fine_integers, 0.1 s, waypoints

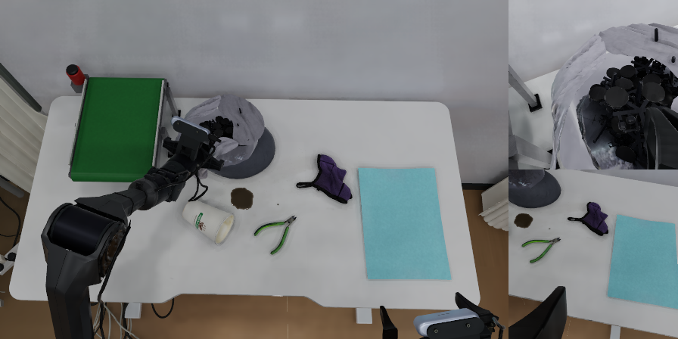R 90 -286 355, 75 9 -66, 16 -99 5, 125. L 486 118 192, 74 -29 -61, -40 -91 -5, 4. Camera 43 -4 1116, 37 0 -93, 0 -100 -1
9033,-28570,35525,-28301,-2648,-12861,12480,48596,11757,19162,26333,-5911,13195,360

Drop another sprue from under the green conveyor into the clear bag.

9043,-28572,35530,-28305,-2650,-12857,12480,49107,11080,19082,26170,-5934,13430,2788
